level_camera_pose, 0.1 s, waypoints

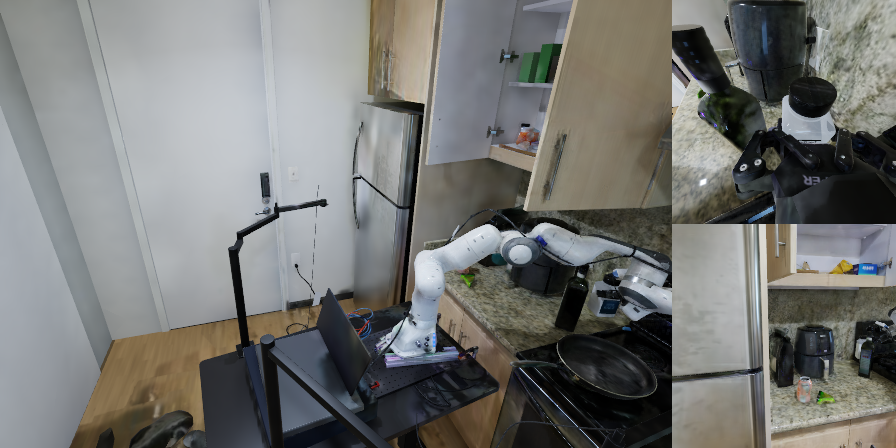R 1113 827 1164, 8 50 86, 100 0 -10, 73. Camera 1013, 0 41 91, 100 0 0
R778707541508550586600500490073

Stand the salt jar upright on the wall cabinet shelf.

R777704535509550586599501489033
